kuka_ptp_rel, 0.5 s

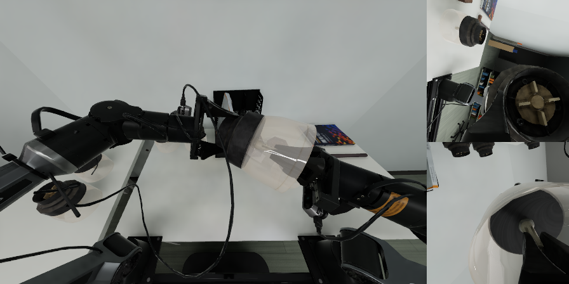R joints 57 33 -30 -89 0 -79, 145 -82 345, 55 84 0, -81 53 24, 13. L joints -23 67 -61 -75 60 -20, 206 14 351, 13 -96 -26, 29 -21 93, 76. Camera 1 40 539, 68 3 -73, 0 -100 -3

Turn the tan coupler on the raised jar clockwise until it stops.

R: PTP_REL {A1 0.93, A2 0.04, A3 0.01, A4 0.16, A5 0.56, A6 -1.12}
R: GRIP(36.4)
L: PTP_REL {A1 -0.39, A2 -0.08, A3 0.38, A4 -0.33, A5 -0.54, A6 -0.40}
L: GRIP(58.4)
